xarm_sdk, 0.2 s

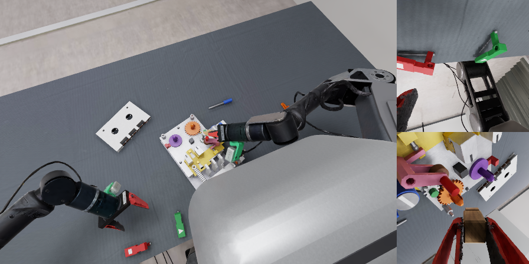R 368 -65 174, 47 53 -71, 0 80 60, 17. L 230 261 141, -48 -38 -79, 22 -92 31, 98. Camera 169 76 773, 34 -15 -93, -40 -91 0
right.set_servo_cartesian([367.9, -65.4, 174.0, 139.7, 22.1, 162.1])
right.set_gripper_position(147)
left.set_servo_cartesian([230.0, 260.8, 140.8, 158.3, 31.6, 1.7])
left.set_gripper_position(841)

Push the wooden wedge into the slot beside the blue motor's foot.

right.set_servo_cartesian([388.1, -94.8, 163.2, 144.5, 9.0, 148.3])
right.set_gripper_position(0)
left.set_servo_cartesian([194.5, 303.3, 100.4, 157.8, 30.2, -8.1])
left.set_gripper_position(847)
